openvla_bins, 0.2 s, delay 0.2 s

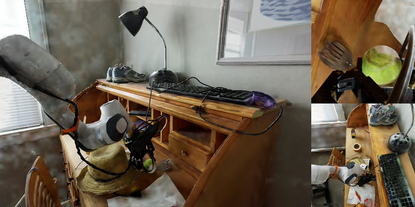R -27 282 737, 46 83 32, -52 55 -66, 59. Camera 524, 0 -98 -22

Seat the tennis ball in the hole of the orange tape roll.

128 128 128 128 128 128 121
